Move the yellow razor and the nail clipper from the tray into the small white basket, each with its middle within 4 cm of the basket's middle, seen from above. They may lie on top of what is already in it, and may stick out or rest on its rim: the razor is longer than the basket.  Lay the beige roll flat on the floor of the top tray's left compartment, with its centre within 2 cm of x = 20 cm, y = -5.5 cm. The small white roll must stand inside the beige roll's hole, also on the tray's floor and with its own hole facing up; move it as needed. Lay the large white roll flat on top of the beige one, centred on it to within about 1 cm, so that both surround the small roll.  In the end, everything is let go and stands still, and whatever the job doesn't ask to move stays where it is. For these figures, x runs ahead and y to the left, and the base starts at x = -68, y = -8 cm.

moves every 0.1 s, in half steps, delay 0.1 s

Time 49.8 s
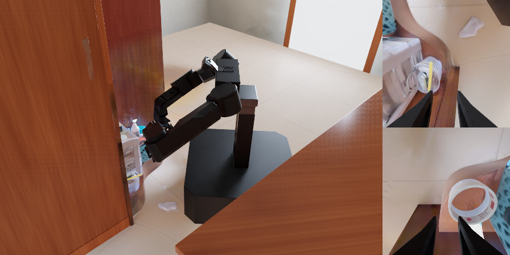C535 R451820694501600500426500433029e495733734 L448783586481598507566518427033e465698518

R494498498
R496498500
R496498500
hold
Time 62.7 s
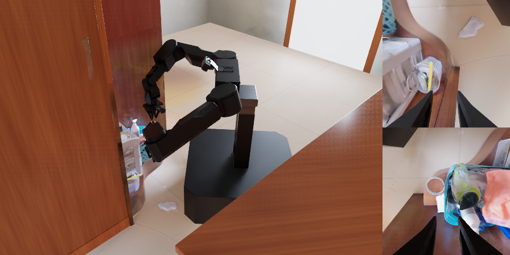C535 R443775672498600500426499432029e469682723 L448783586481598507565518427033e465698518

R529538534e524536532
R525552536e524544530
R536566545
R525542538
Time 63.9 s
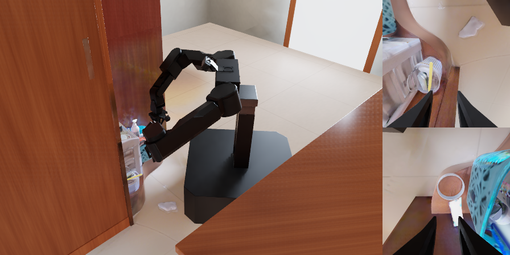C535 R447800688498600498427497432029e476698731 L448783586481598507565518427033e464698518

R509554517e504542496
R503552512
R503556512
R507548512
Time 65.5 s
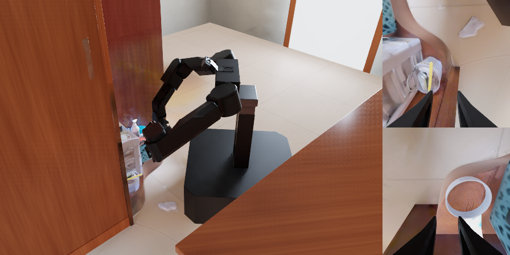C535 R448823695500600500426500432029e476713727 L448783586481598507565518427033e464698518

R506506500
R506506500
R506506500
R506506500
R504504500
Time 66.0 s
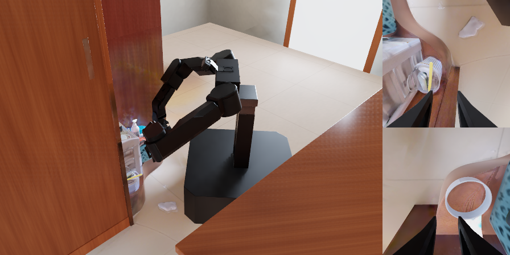C535 R448824695501600500426500432029e476713727 L448783586481598507565518427033e464698518

hold
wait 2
R502514500
R504528498
R506540498
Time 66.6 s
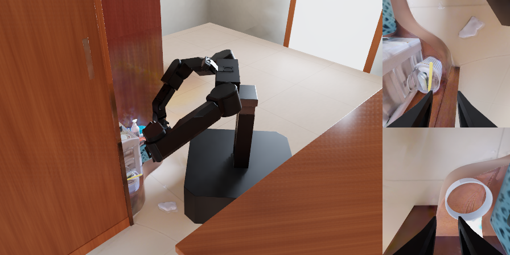C535 R448825695500600499426500432029e476715726 L448783586481598507565518427033e464698518

R506544496
R502540500
R500536504
R500522506
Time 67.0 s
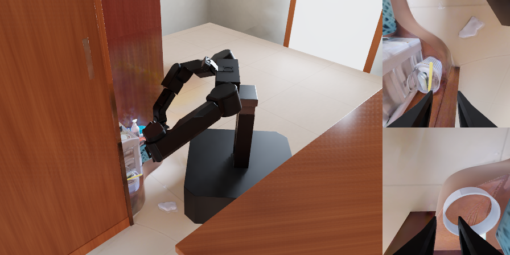C535 R449832693500600498426499433029e476720723 L448783586481598507565518427033e464698518

R502510506
R502502504502500500494
R502502504502500500494
R502502502502500500488
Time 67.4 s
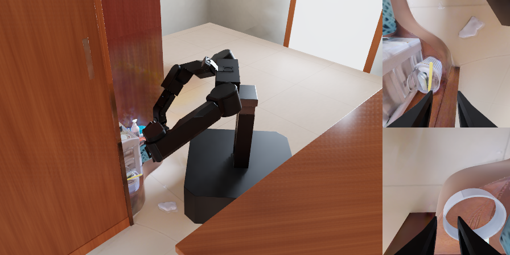C535 R448834694500600499426499433025e475721722 L448783586481598507565518427033e464698518

R504502502502500500488
R502502500500500500489
R502502498500500498492
R502502500500500498494
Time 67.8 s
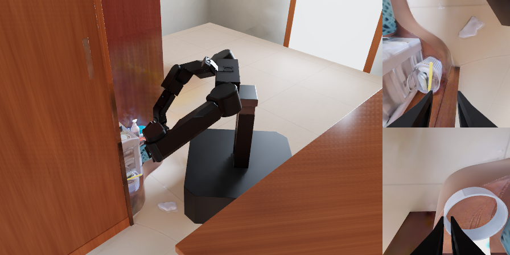C535 R448834694499600500426499433009e475721722 L448783586481598507565518427033e464698518

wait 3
R500502500500500500504
hold
hold
R502480502
R504460502
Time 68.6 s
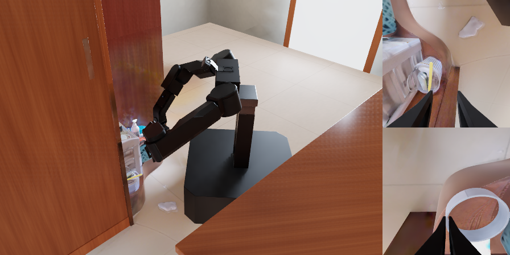C535 R449834694500600500426500433004e475720723 L448783586481598507565518427033e464698518

R510422501
R511390507
R518376505
R521374492496498504500e545438569
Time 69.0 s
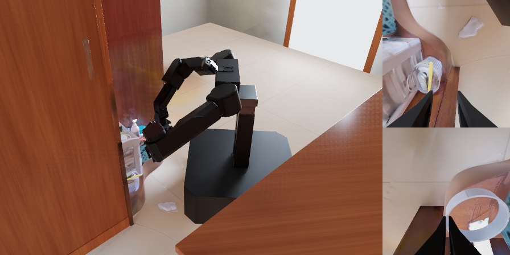C535 R452824695502600502426503433004e477714728 L448783586481598507565518427033e465698518

R529378484496496502500e547446563
R529378482492498505500
R519376487494498506500
R515374485496498506500
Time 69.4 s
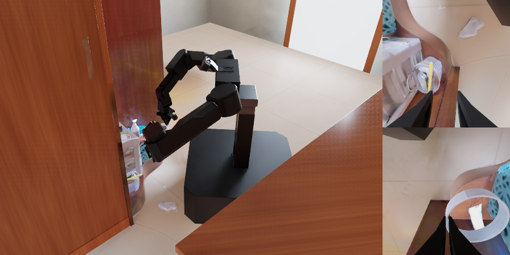C535 R460799695504600502426504433004e485701740 L448783586481598507565518427033e465698518

R500380468498496506500
R490382453498496506500
R467398436499498508500
R454412421499496510500
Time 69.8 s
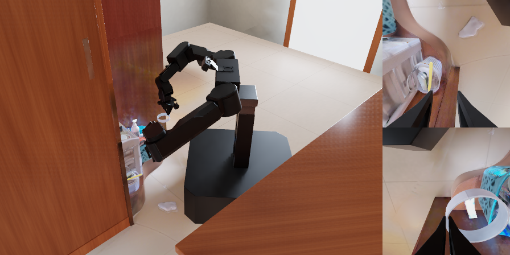C535 R462777689505600502425505435004e486690742 L448783586481598507565518427033e464698518

R452440423499494508500
R455460439500496506500
R454470449
R466478471
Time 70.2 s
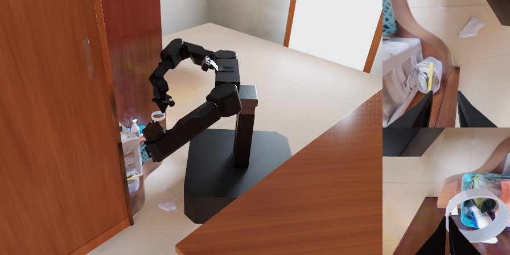C535 R456766673504600500427503432004e476683733 L448783586481598507565518427033e464698518

R461480467
R461480459
R447474442
R461478461
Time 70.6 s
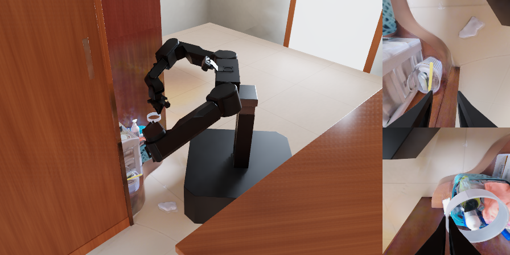C535 R451764667504600501426503433004e471680726 L448783586481598507565518427033e464698518

R459484469
R455486463
R441480442
R461482459
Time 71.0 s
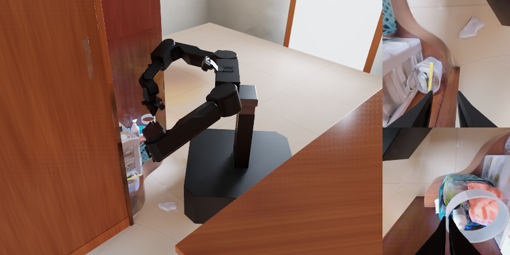C535 R443761656503600501426503432004e465678715 L448783586481598508565518426033e464698518

R457488467
R451490462
R438490443
R461492459
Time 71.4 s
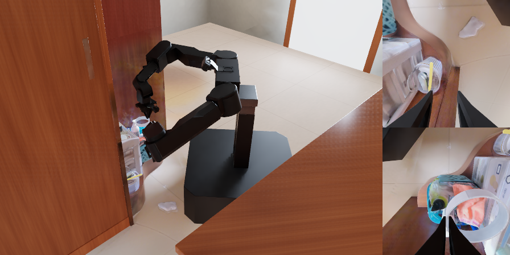C535 R436760647503600501426503432004e460677705 L448783586481598507565518426033e464698518

R455494467
R447496464
R434498443
R460500455
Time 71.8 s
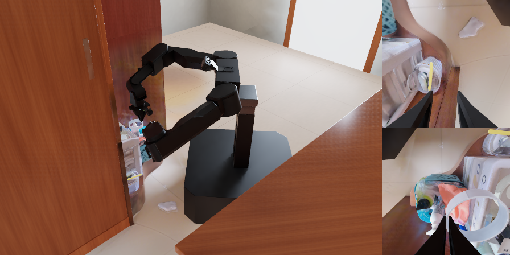C535 R428760640502600502427503432004e457677694 L448783586481598507565518427033e464698518

R461502467
R460502475e492500452
R455504465e494496440
R466500469
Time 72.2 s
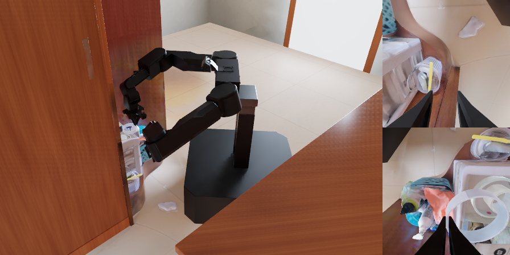C535 R421761631503600500426502432004e454679684 L448783586481598507565518427033e464698518

R464494481
R473494494
R479496494
R485498487e502486472
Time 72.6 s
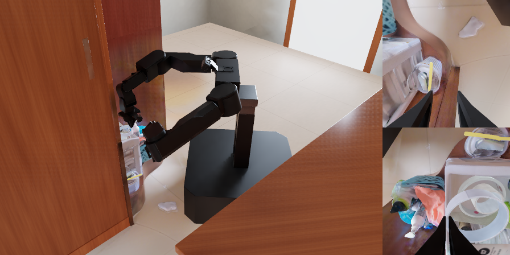C535 R416761628501600502426502432004e454679675 L448783586481598507565518427033e464698518

R485500483e501484466
R482496495504498504500
R478492498
R478492496
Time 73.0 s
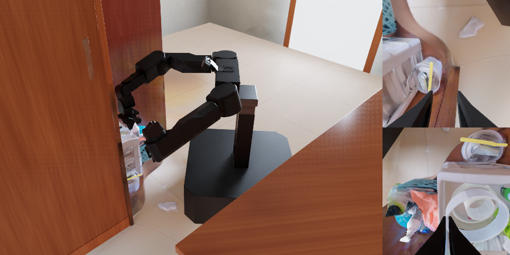C535 R415762624503600500427502432004e454678670 L448783586481598507565518427033e464698518

R484494495e502486478
R490496495e503486484
R492492507
R492490505
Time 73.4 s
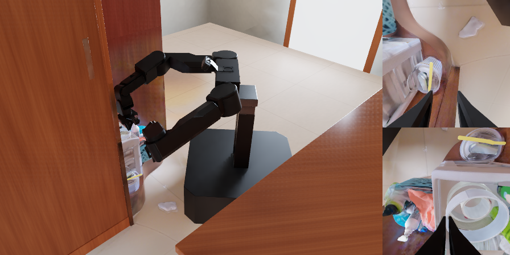C535 R414762623503600501427503432004e454677667 L448783586481598507565518427033e464698518

R492492505
R492492507
R492494505
R496496502
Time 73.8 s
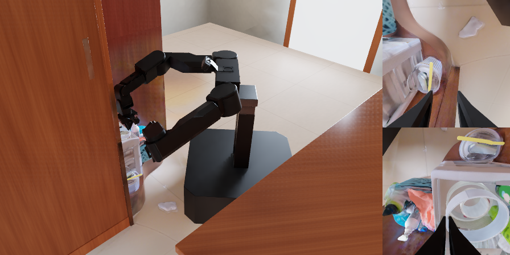C535 R414761623503600500427502432004e454676667 L448783586481598507565518427033e464698518

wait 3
R500504500
R500510500
R500516500
R502524500
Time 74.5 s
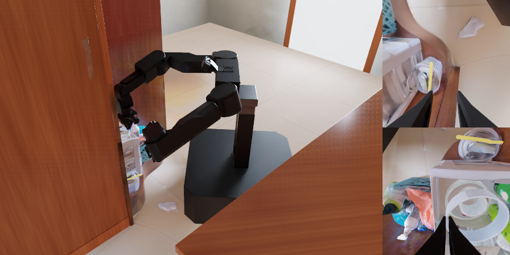C535 R413761623502600500427502432004e454676666 L448783586481598507565518427033e464698518

R506532498
R508538497
R508536499e499518488
R504530502
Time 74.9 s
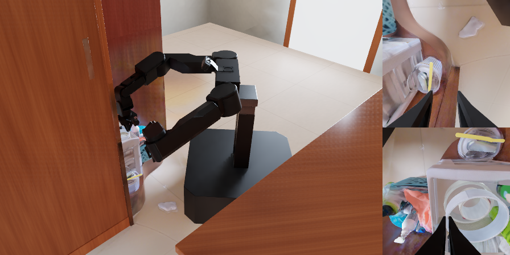C535 R412765623501600500427501432004e454678666 L448783586481598507565518427033e464698518

R504522502
R504518498
R504518498
R504516500
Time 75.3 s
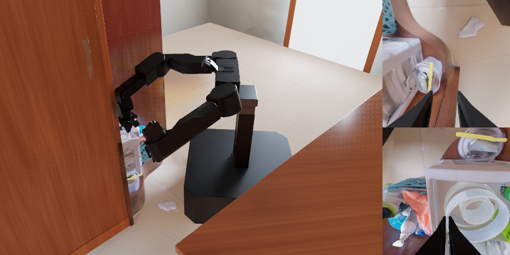C535 R412767624501600500426501432004e454679666 L448783586481598507565518427033e464698518

R504514500502500500514
R504514500502500500511
R508514499502500498507
R508510497
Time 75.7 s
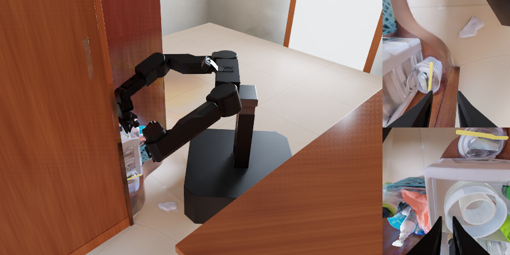C535 R412767624501600501426501432014e454679666 L448783586481598507565518427033e464698518

R504506496
R502502494
R502484498
R502466500
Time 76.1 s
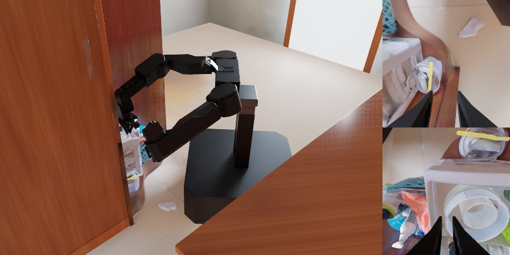C535 R413768623501600501426501432014e454679665 L448783586481598507565518427033e464698518

R500450506
R499438512
R517450535498500502531
R530462558498500500531
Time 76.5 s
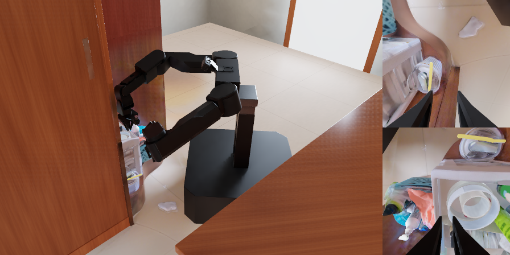C535 R414761624501600502426502433020e454675667 L448783586481598507565518427033e464698518

R526478548500498500519
R529478542
R539476543
R545474559
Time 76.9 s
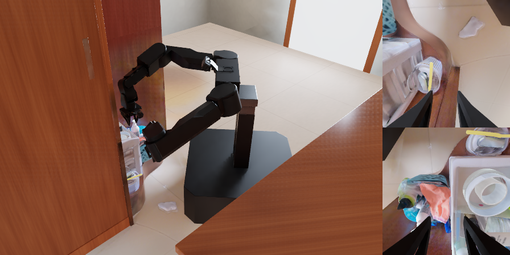C535 R419757632501600501425501433044e455670679 L448783586481598507565518427033e464698518

R535474568
R534478550
R531480536
R524484530
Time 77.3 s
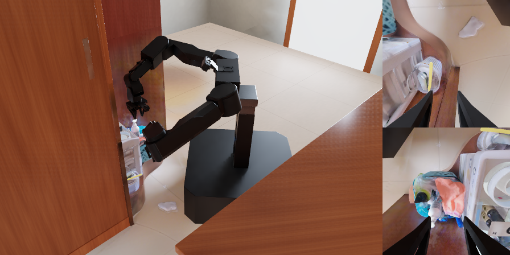C535 R425754642501600501426502433044e458665690 L448783586481598507565518427033e464698518

R518486529
R514488521e508498531
R511488517e508500527
R511490511
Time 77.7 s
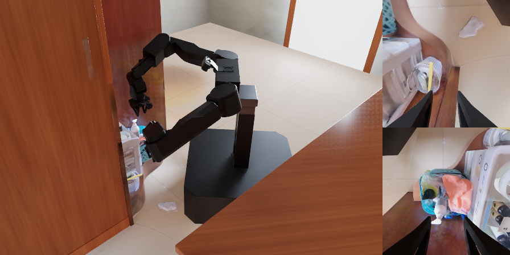C535 R428752647501600502426502433044e460663696 L448783586481598507565518427033e464698518

R513492511
R513490513
R513488513
R511488513
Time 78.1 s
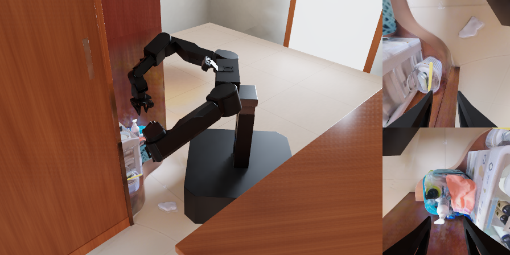C535 R430752649502600502426503433044e461663699 L448783586481598507565518427033e464698518

R505488510
R500490506
R500490504
R498490504
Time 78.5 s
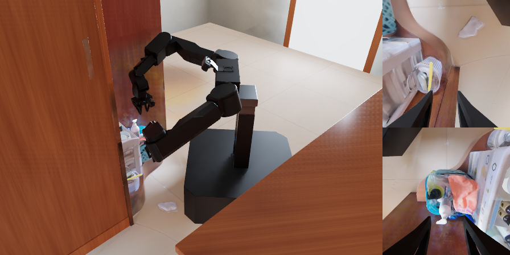C535 R431752650502600502426503433044e461663700 L448783586481598507565518427033e464698518

R498490504
R498492502
R500496500
hold
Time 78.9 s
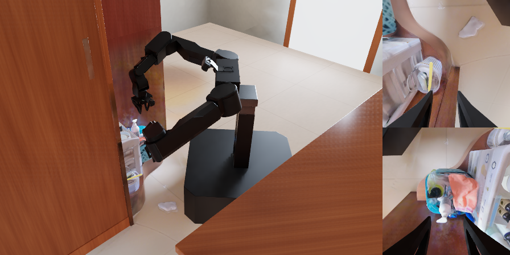C535 R431751651502600502426502433044e462662701 L448783586481598507565518427033e464698518

hold
hold
hold
hold
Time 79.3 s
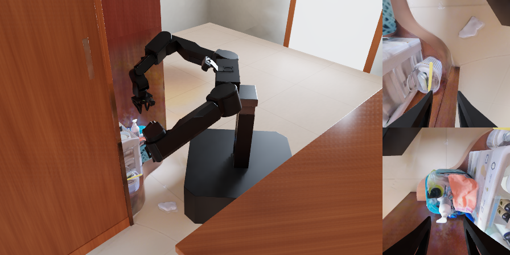C535 R431750651501600501426502433044e462662701 L448783586481598507565518427033e464698518

hold
hold
hold
hold
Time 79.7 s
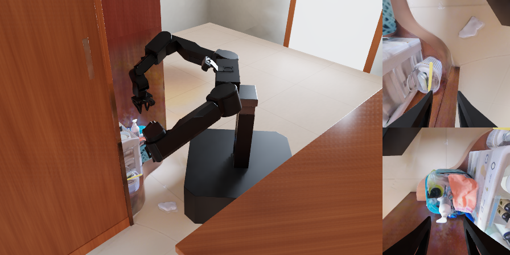C535 R431750651501600501426502433044e462662701 L448783586481598507565518427033e464698518

hold
hold
hold
hold
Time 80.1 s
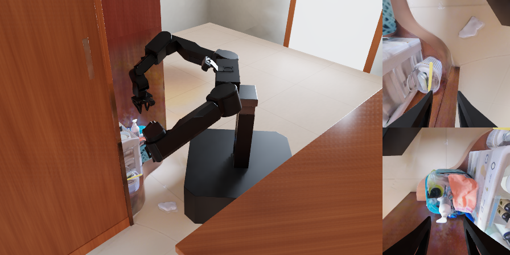C535 R431750651501600501426502433044e462662701 L448783586481598507565518427033e464698518

done
